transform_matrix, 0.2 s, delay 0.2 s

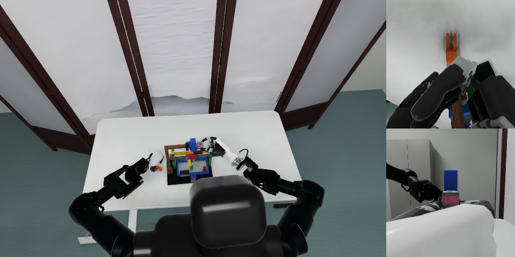R 431 -10 269, -5 97 24, 100 5 -2, 23, tips -18 140 185, -14 180 189, -25 143 149, -46 148 144, -68 151 138. L 445 214 44, -12 -25 -96, 88 -48 1, 34, tips 44 115 189, 44 187 194, 49 130 149, 69 134 140, 89 138 129. Camera -104 41 1182, 57 -2 -82, -4 -100 -1
right matrix: 0.028 0.998 -0.048 0.431 -0.238 0.053 0.970 -0.010 0.971 -0.016 0.239 0.269; gripper: 0.023; thumb: -0.018 0.140 0.185; index: -0.014 0.180 0.189; middle: -0.025 0.143 0.149; ring: -0.046 0.148 0.144; little: -0.068 0.151 0.138
left matrix: 0.460 0.880 -0.120 0.445 0.844 -0.475 -0.249 0.214 -0.276 0.013 -0.961 0.044; gripper: 0.034; thumb: 0.044 0.115 0.189; index: 0.044 0.187 0.194; middle: 0.049 0.130 0.149; ring: 0.069 0.134 0.140; little: 0.089 0.138 0.129

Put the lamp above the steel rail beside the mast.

right matrix: 0.033 0.998 -0.045 0.431 -0.284 0.053 0.957 -0.009 0.958 -0.018 0.285 0.261; gripper: 0.000; index: -0.014 0.179 0.189
left matrix: 0.460 0.879 -0.121 0.445 0.843 -0.476 -0.249 0.214 -0.277 0.013 -0.961 0.044; gripper: 0.040; thumb: 0.044 0.116 0.189; index: 0.044 0.186 0.194; middle: 0.049 0.130 0.148
